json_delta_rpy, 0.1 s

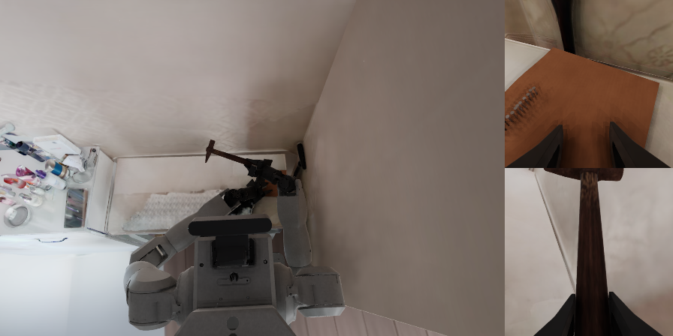R 498 -42 232, 58 75 -32, 77 -38 51, 27. L 452 -137 16, 34 -82 -46, -93 -38 -1, 38. Camera 42 -43 1343, 36 -1 -93, -4 -100 0

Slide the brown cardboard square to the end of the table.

{"right": {"grip": 0.00}, "left": {"position": {"x": 0.4, "y": -1.9, "z": -0.6}}}
